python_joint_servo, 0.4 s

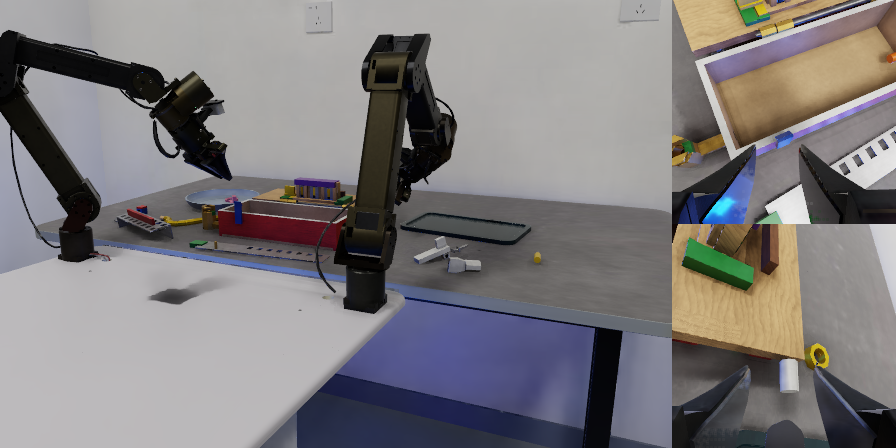R joints 1 110 72 -13 -45 -87, 462 -177 93, 42 71 -57, 82 -3 57, 41. L joints -48 63 48 -38 -13 -21, 227 111 146, 54 -28 -79, -40 -91 5, 28. Camera -817 -631 371, 88 40 -26, 41 -91 -1
right.servo_j([0.025, 1.912, 1.253, -0.223, -0.791, -1.524])
right.gripper.move(0.041)
left.servo_j([-0.831, 1.103, 0.835, -0.656, -0.222, -0.361])
left.gripper.move(0.028)

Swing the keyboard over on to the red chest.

right.servo_j([0.000, 1.906, 1.203, -0.103, -0.804, -1.570])
right.gripper.move(0.042)
left.servo_j([-0.905, 1.091, 0.867, -0.764, -0.297, -0.448])
